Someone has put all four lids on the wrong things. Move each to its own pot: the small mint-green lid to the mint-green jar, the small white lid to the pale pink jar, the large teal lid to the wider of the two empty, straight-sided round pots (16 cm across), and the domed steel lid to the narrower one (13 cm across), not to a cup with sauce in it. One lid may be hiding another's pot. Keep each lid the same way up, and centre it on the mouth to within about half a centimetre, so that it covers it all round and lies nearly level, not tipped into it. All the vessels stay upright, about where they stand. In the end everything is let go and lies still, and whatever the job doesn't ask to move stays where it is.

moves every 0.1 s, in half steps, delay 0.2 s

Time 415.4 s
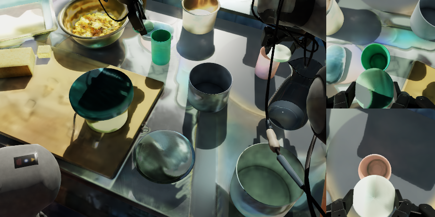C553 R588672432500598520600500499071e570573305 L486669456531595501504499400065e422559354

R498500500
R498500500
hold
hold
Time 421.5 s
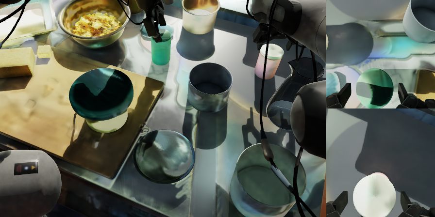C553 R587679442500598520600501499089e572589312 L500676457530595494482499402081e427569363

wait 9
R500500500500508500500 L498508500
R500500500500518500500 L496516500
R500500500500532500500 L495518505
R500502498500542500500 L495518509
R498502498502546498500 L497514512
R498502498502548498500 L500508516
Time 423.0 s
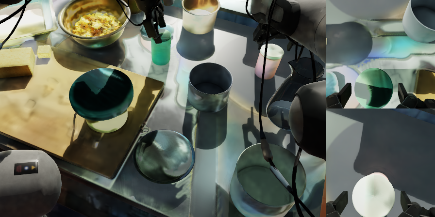C553 R588678442502598520599500487089e571589312 L500678457530595493482498402080e427569363

R498502500502550500500 L502504518
R498502500502550500500 L502502518
R500502500502552500500 L502502514
R500506500502552500500 L499502508
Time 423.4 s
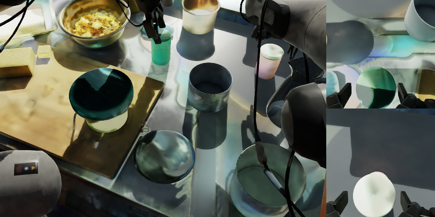C553 R588678442507598519594500467089e568589312 L500679458530595493483498402080e427571364

R500508500500550500500 L499502506
R498510500500546500500 L497502504
R498512502500538500500 L496502502
R497510504500532498500
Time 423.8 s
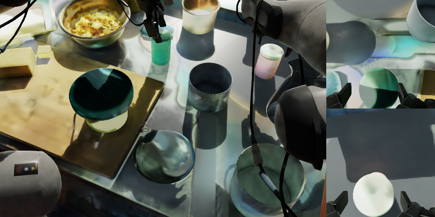C553 R588677441512598518583500445089e566589312 L500679459530595494483499401080e428571364

R495520507500522498500
R493528509500514500500
R492532513500508500500
R490532515
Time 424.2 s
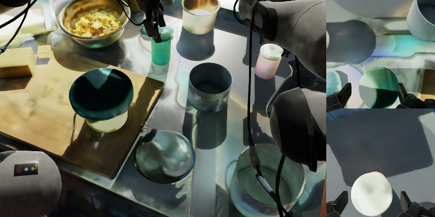C553 R588678441515598517574500433089e565590312 L500679459530595494483499401080e428571365

R488524520
R486516520
R486512522
R486508520
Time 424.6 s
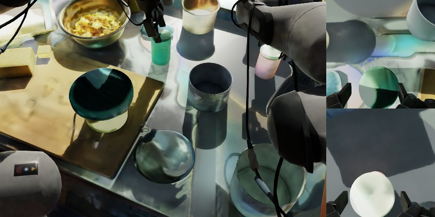C553 R588681441515598516573500431089e564592313 L500679459530595494482499402080e428571365

R488508518
R492510513
R495512511
R497512508
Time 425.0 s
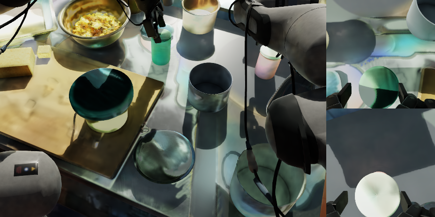C553 R586681442515597517573500431089e564594313 L500679459530595494482499402080e428572365

R497510508
R497510508
R497508510
R497502512
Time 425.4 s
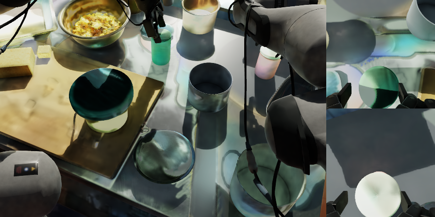C553 R586682442515598516572500431089e564595314 L500679459530595494482499402080e428572365

R495496511
R495494507
R494494503
R496496500
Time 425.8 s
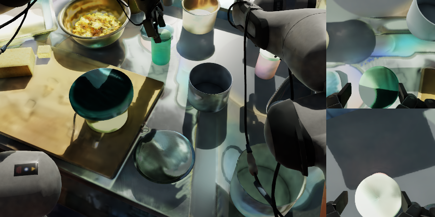C553 R586683443516597516572500431089e565598314 L500679459530595494482499402080e428572365

R496498498
R496500498
R496500497
R496500497
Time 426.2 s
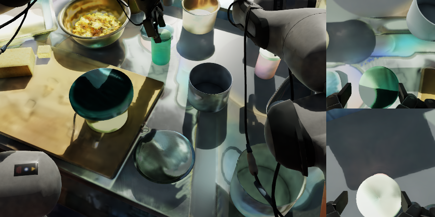C553 R586682444516597516572500431089e565598314 L500679459530595494482499402080e428572365

R496500497
R496500498
R498500498
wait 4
R505492493 L501492494
R511484489 L498484486
R511460489 L498462486
R509440491 L496440486
R500418486500492500500 L481420480496496498500
R495408476498484498500 L470410469488492499500
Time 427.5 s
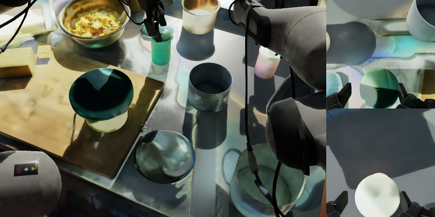C553 R587680444515598516572501430089e565596314 L501677460530595494482500402080e428571364

R485418459494470499500 L446422454477484497500
R477434444494460497500 L431440442467478496500
R469450429492446497500 L411460428459470491500
R464460420493438495500 L399476417450466490500
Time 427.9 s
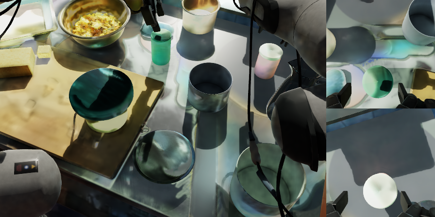C553 R585668443513597519576503435089e565588311 L497666458531595491485496401080e426566361

R457462410495424495500 L384480403442458487500
R454458399497416494500 L370480391434454486500
R451454391497410494500 L363476383430450484500
R452450387498408496500 L359474382428448485500
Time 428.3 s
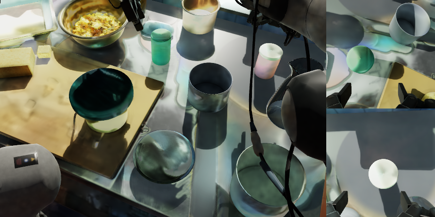C553 R579662436507598519592501461089e564574305 L482662449539589475500473404080e419563358

R454448387500406496500 L359472382426446485500
R459448390500406496500 L363470383426446485500
R465450393502408496500 L372470388428448487500
R468452399502410496500 L378470392430450486500
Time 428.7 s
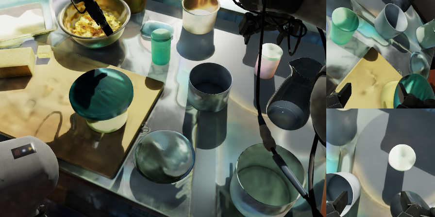C553 R567655420496598517599502510089e564558293 L457659433557570456520437425080e406563354

R473456407502418496500 L394470404436454488500
R478460414502424496500 L409472414442458489500
R485466427502436496500 L429476426450464490500
R493470438502444496500 L444482434456468489500
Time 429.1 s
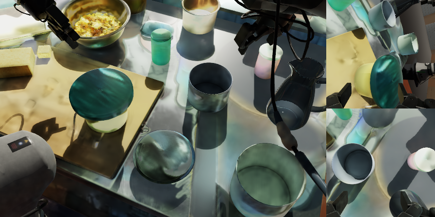C553 R560649409490598515589502546089e566550284 L439656421569553451529418452080e397563350

R500478454500458496500 L464500438463472490500
R506482465500468498500 L481516440465474490500
R514488478500480498500 L508536449475482491500
R519492488502490498500 L529546456483488492500
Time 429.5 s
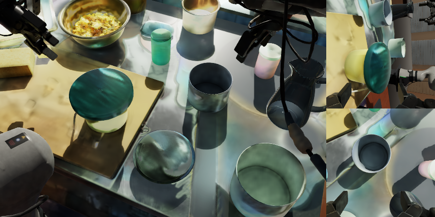C553 R555645400487599511572501569089e567545278 L428656411579540453532408475080e392564347

R521494493 L539544469489492495500
R520496498 L538540481494492497500
R520494500 L529524490498492498500
R520494502 L520514496500492500500
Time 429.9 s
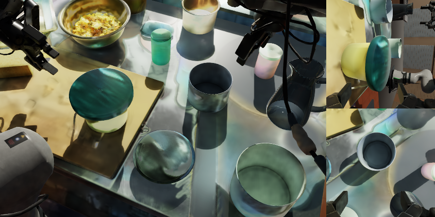C553 R555645399487599511570501572089e567545277 L430662406581534453530406483080e390565347

R518494502 L512506499500494500500
R514496502 L510502499500494500500
R508498503 L508502499
L508502499
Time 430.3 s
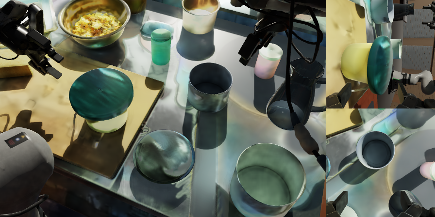C553 R557644399487599511569501572089e567544276 L432664405581534453530406484080e390566348

L508502499
L504500498
L502498496
L500496496
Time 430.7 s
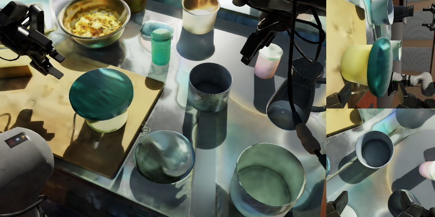C553 R557644399487599511569501572089e568544276 L433665406582533454529406484080e390566348

L498496498
hold
hold
hold
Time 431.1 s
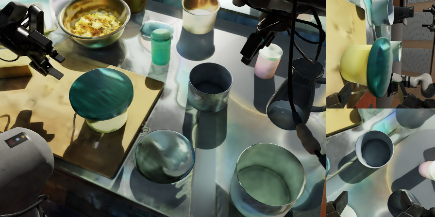C553 R557644399487599511569500572089e568544276 L433664405583534455530406485080e390565347

hold
hold
hold
hold
L513514494500500500468
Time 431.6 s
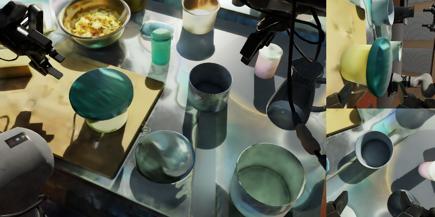C553 R557644399488599512569500573089e567544276 L433664405583534455530406485080e391564347

L525524487502500500468
L538532479500500500472
L545534472500500498483
L541526475500500498493
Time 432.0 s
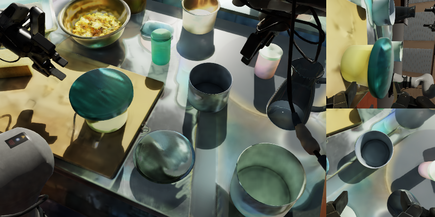C553 R557644399488599512569500572089e567544276 L434666404582534455531406485061e391564347

L536518478
L522506485
L511498493
L504494498
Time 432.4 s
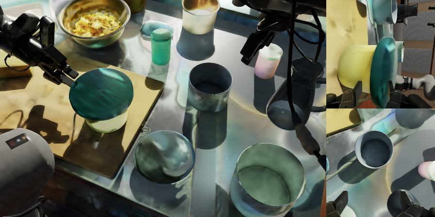C553 R557644399488599512569500572089e567544276 L440671401583533455530406485048e392564348

L502492500
L502492500
L502494500
L502494500
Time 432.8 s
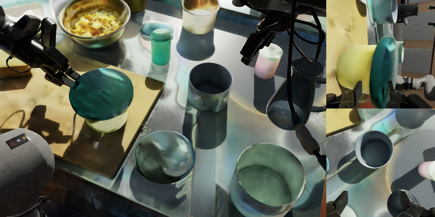C553 R557644399488599512569500572089e567544276 L441671400583533455530406485048e392564348

L502496500
hold
hold
hold
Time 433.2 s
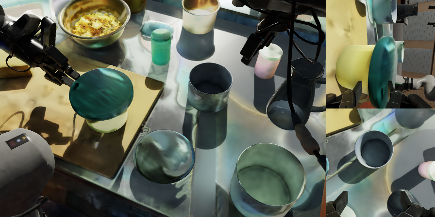C553 R557644399488599512569500572089e567544276 L441671400583534455530406485048e393563347

hold
hold
hold
L498500500500500500460
L498500500500500500460
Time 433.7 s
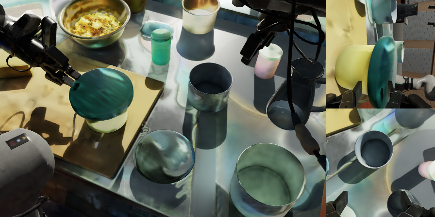C553 R557644399488599512569500572089e567544276 L441671400583534455530406484048e393563347

L500500500500500500460
L500502500500500500467
L500502500500500500477
L500502500500500500478
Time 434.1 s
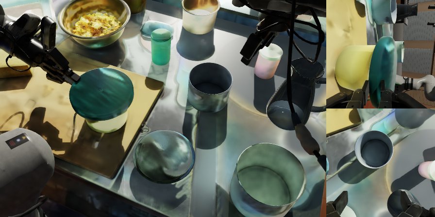C553 R557644399488599512569500572089e567544276 L441670400583534455530406484022e393563347

L500502500500500500478
L500502500500500500478
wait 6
L500484500
L500466500
L504440498
L507416493
L527412477
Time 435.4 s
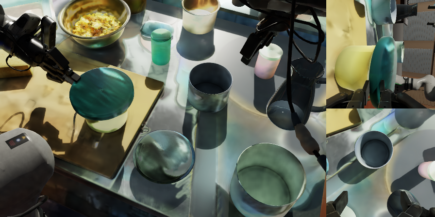C553 R557644399488599512569500572089e567544276 L441670401583534456530406484022e393562346

L544418461
L564440444
L576458432494502501490
L597474420494500503490
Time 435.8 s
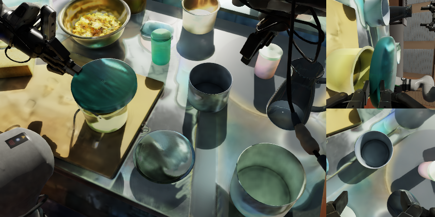C553 R557644399488599512569500572089e567544276 L445661400583535456530406482022e397557343

L613486414
L631490404
L641490396
L644490392503502506490
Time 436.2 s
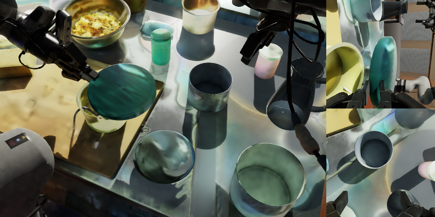C553 R557644399488599512569500572089e567544276 L459658390583532455528405485022e404550338

L642490392505502505490
L640490395505500505490
L641490396505500505490
L639490397505500505490
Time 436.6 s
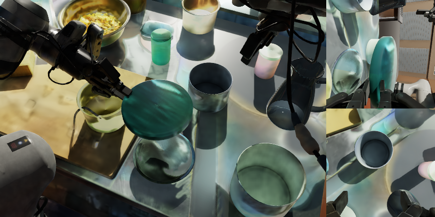C553 R557644399488599512569500572089e567544276 L482657375583531454528405486022e415543332

L639490399505500505490
L637490403507502505490
L638490405506502503490
L627488416506502503490
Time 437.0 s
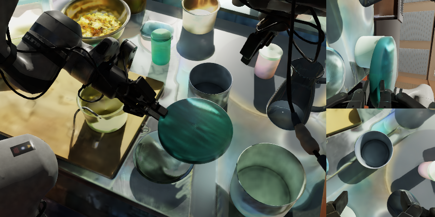C553 R557644399488599512569500572089e567544276 L504657360583532455529405487022e428538324

L616486426506502501490
L598484440
L583484454
L567482468
